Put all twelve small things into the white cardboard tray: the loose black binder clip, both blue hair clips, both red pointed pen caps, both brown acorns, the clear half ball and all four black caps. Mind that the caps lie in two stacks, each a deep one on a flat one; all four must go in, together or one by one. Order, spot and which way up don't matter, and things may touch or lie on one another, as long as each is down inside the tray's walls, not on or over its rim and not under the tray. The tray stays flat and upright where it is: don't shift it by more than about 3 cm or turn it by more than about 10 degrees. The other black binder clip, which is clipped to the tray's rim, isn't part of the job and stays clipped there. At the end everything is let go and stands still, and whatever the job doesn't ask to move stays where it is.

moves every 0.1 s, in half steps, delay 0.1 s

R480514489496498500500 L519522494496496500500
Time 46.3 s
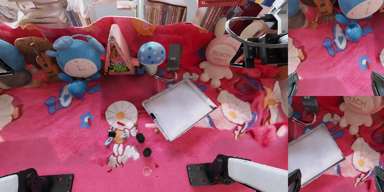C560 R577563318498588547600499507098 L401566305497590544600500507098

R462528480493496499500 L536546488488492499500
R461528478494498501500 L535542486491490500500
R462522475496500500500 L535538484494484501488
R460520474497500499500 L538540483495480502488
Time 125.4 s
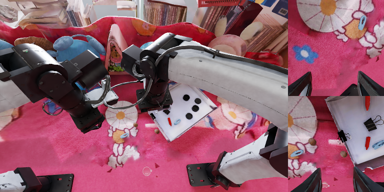C560 R507606296502600497597499522044 L457603286504600501565498424064

R439506486503478503500 L443486491504506498500
R448524497504478505500 L446490492504506500505
R451544503505474506500 L439496490503506501505
R454562496503468503500 L427500489503504503500
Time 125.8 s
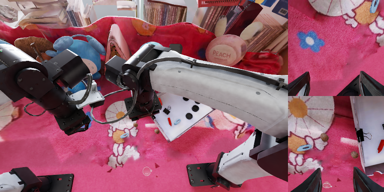C560 R499610293499600499594501535044 L446604285502600498565497424069

R474552492500474496500 L451496494504506500500
R483544497500482496500 L455494494507508501500
R484534503502486499500 L455496494506506499500
R486536504502488499500 L451496494507504501500
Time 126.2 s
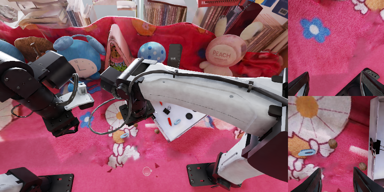C560 R496617292500600499589501545044 L438606284501600497565497424069

R490534502501490497500 L458496495507506501500
R490530502501492497500 L465494496507506501500
R488526503502492499500 L472494495506506499500
R488522503502492499500 L474494496506504499500
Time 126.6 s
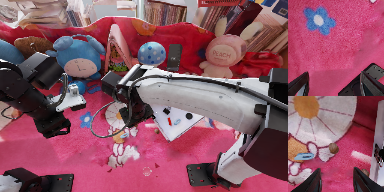C560 R496622292500600499588501548044 L433607283500600497564497424069

R488520503502494499500 L476494495506504499500
R488520503502494499500 L476494495507502501500
R488522503501494497500 L477492497507502501500
R490518502 L481492497509502500500
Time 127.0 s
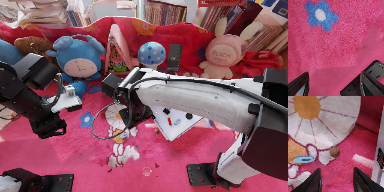C560 R496624292500600499586501550044 L430607283500600496564497423069

R490514502 L486490498508502499500
R488510503 L492490497506502499500
R488508503 L493490499506502499500
R488508503 L496490500508502499500
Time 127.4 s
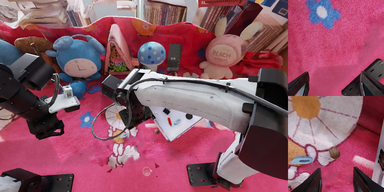C560 R496625292500600498586500551044 L429607282500600496564497423069

R490508502 L496490500506502499500
R491508504 L496490500506500499500
R491504504 L496490500506500499500
R492502506 L496490500506500499500
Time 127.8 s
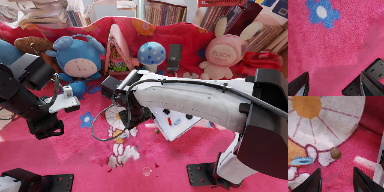C560 R495625291501600498586500551044 L429607282500600496563497423069

R492502506 L496490500506500499500
R492502506 L496490500506500499500
R492502506 L496490500508500499500
R492502506 L496490500506500499500
R492502506 L496494500
R492500506
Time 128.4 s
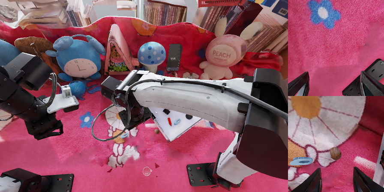C560 R495626291502600498586500551044 L429606282500600498563498423069

R492496506
R492494506
R494494505
R495496504
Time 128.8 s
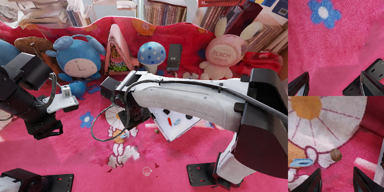C560 R495626292501600499586500552044 L428606282500600498563499423069

R496498502
R498498501
hold
hold
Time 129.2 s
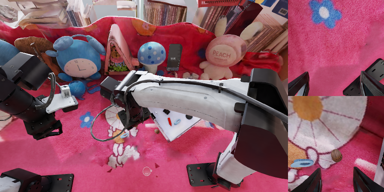C560 R495626292501600499586499552044 L428606282500600499563499423069

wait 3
R498514501
R497526499
R502528495
R515536489496500495500
R518538487495500494500
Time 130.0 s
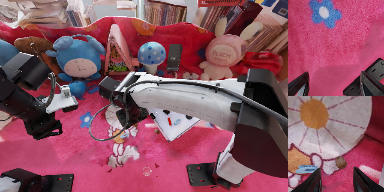C560 R492628293497600501585502552044 L428606282500600499563499423069

R519538489495500494500
R519536489495500494500
R519534489495500494500
R519532489495500494500
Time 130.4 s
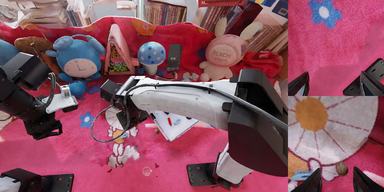C560 R492631293498600501585502552044 L428606282500600499563499423069

R517532490495502494500
R518528487495502494500
R518522487495502494500
R518518487495500494500
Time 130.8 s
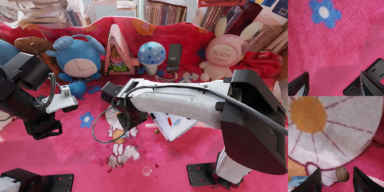C560 R492634293498600501585501552044 L428606282500600499563499423069

R517516490495502494500
R517516490495502494500
R517514490496500495500
R517514490496502495500
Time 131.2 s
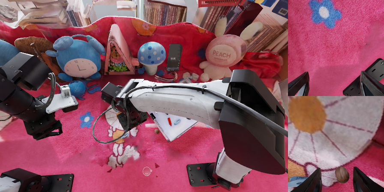C560 R492634293498600501585501552044 L428606282500600499563499423069

R517514488496502495500
R517512490496500495500
R517512490496502495500
R517512488496502495500
R517512490496500495500
R517512490496502495500
R516512491496502495500
R515512489496502495500
R515512489496500495500
R516512491496502495500
R516512491496502495500
R516512491496502495500
R516512491496502495500
R516512491496500495500
R514510492
R508506494
R508506494
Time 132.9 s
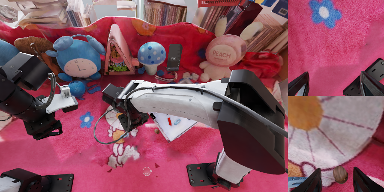C560 R493635292499600500585501552044 L428606282500600499563499423069

R506504495
R506504495
R506504495
R510508493
R513510490
R513510490
R508504494
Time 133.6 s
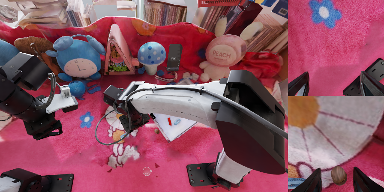C560 R494636292500600500585500552044 L428606282500600499563499423069

R508502494
R508502494
R508502494
R503498497
R500494500
R498494501
R498494501
R498494501
R496494502
R496494502
R496494502
R496494502
R496494502
R496494502
R496494502
R496494502
R496494502
R496496502
R498496501
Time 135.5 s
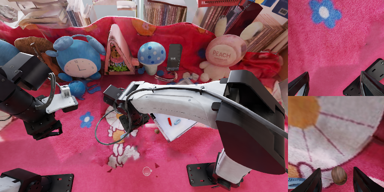C560 R494636292500600500585500552044 L428606282500600499563499423069

R498496501
R498496501
R498496501
R498496501
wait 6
R498500501500500500460
R498500501500500500460
R500500500500500500480
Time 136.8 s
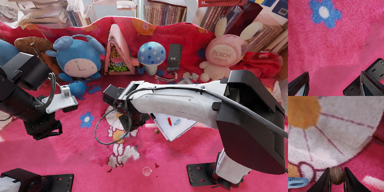C560 R494635292500600500585500552018 L428606282500600499563499423069

R502502499500500500483
R502502499500500500483
R502502499500500500483
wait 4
R503502497
R503502497
R504502498
R504502498
R504502498
R504502498
R504502498
R504502498
R503502497
R503502497
R504502498
R504502498
R504502498
R504502498
R504502498
R503502497
R503502497
R504502498
R504502498
R504502498
R504502498
R504470498
R503438497
R503398507502496504490
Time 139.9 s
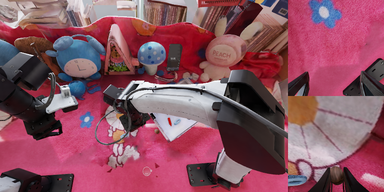C560 R497634290506600496585497552018 L428606282500600499563499423069

R499366522508492512490
R519386533509490516490
R541422543509488516490
R560456541507488510490
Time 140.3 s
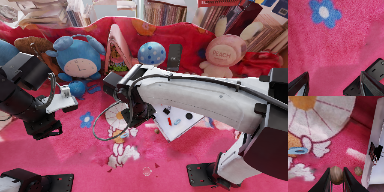C560 R500618294502600499583499555018 L428606282500600499563499423069

R576478532504486505490
R580488527501484502490
R571490525501484502490
R569490526503484503490
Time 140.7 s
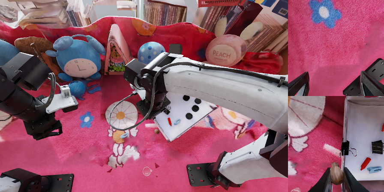C560 R514616299501600498581500559018 L428606282500600499563499423069

R572492524503482503490
R560490521503484503490
R562492525503484503490
R568494524503484503490
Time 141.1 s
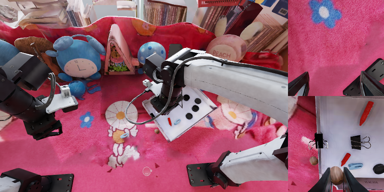C560 R525616302502600498578500563018 L428606282500600499563499423069

R555494519503486503490
R554498522503484503490
R560506526503484503490
R549506522503488503490
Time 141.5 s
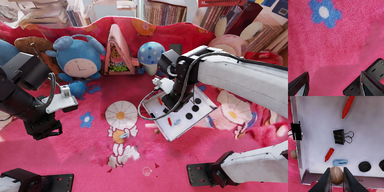C560 R535617306502600497575501566018 L428606282500600499563499423069

R538526516505486502490
R529546515506484504490
R533550509503486501490
R523556503500490500490
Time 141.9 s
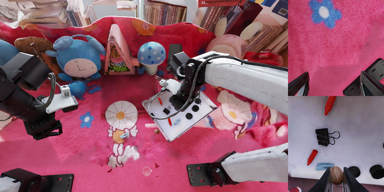C560 R541624308500600499571501570018 L428606282500600499563499423069

R510564502500494500490
R505560498
R506548495
R505528498497500499515
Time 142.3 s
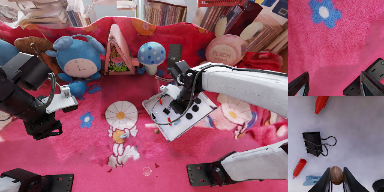C560 R542632308500600499569500573018 L428606282500600499563499423069

R504516500500500500515
R504510500500500500512
R503506501
R503468503
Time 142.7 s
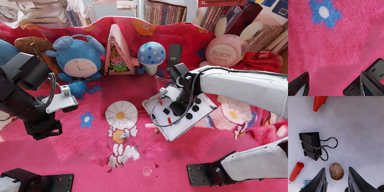C560 R542634308500600499568500573031 L428606282500600499563499423069

R503430503
R486398493505498502500
R467378491514494507500
R456408470514492507500
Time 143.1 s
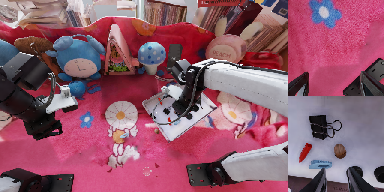C560 R543622303502600495567502575031 L428606282500600499563499423069

R449444455511492506500
R464474464508498503500
R468486458505500502506
R469492446503500503506
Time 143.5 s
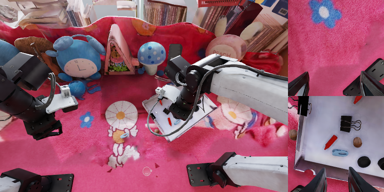C560 R535616297500600499561501579034 L428606282500600499563499423069

R466494434503500501506
R465492432503500501500
R466494434501502502505
R469496437501504502500
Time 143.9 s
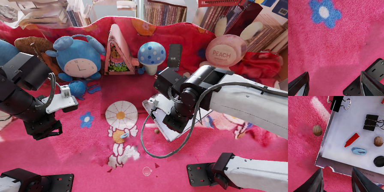C560 R529615285500600500555500583042 L428606282500600499563499423069

R470496439501504502505
R469496437500504500500
R467496438500504500500
R467496438501504502500
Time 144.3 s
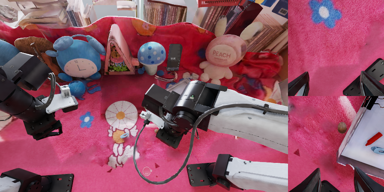C560 R523615275500600499551500586046 L428606282500600499563499423069

R468496440501504502505
R468494440501504502505
R466494439501504502506
R461494439501502502500
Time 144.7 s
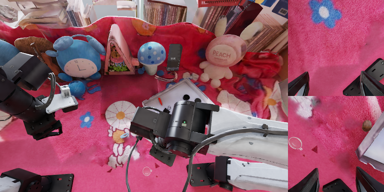C560 R518615264501600500547500588052 L428606282500600499563499423069

R454504437501502502500
R449508442502502504500
R459508457502506504500
R462514473502506505500
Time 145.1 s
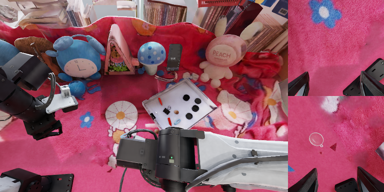C560 R514617253503600499543499590054 L428606282500600499563499423069

R464520483502506505500
R470524487
R480524489
R485524491500502500500
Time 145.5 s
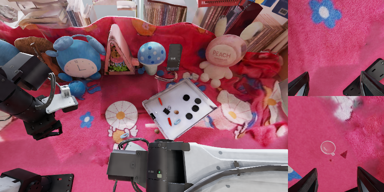C560 R509620251500600500543500590054 L428606282500600499563499423069

R491524491
R494524492
R493522490
R493522490
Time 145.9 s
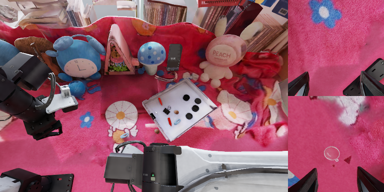C560 R507623250500600500543500590054 L428606282500600499563499423069

R494520492
R498516495
R498512496
R498508496
